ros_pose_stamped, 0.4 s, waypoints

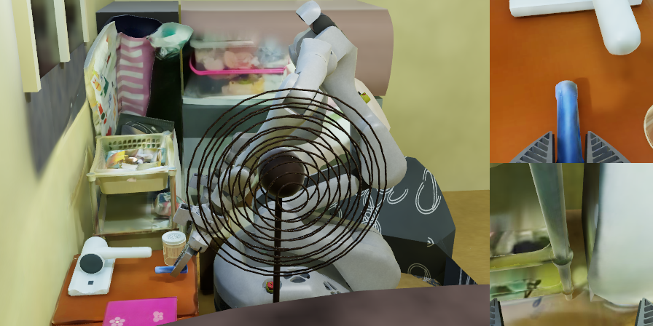R 437 -218 -297, 51 2 -86, 0 -100 -2, 119. L 450 371 -160, 52 -7 -85, -9 -100 2, 27. Base. Camera 308 1912 742, -4 -94 -34, -100 4 0
right_pose: {position: {x: 0.4371, y: -0.2176, z: -0.2969}, orientation: {x: -0.965, y: 0.004, z: -0.263, w: 0.009}}
right_gripper: {position: 0.1192}
left_pose: {position: {x: 0.4504, y: 0.3714, z: -0.1598}, orientation: {x: 0.961, y: -0.041, z: 0.271, w: 0.024}}
left_gripper: {position: 0.0268}
base: {forward: 0.0000, left: 0.0000, turn_left: 0.000}

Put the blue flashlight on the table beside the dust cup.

right_pose: {position: {x: 0.4370, y: -0.2177, z: -0.2970}, orientation: {x: -0.965, y: 0.004, z: -0.263, w: 0.009}}
left_pose: {position: {x: 0.4475, y: 0.3702, z: -0.1610}, orientation: {x: 0.961, y: -0.041, z: 0.271, w: 0.024}}
left_gripper: {position: 0.0216}
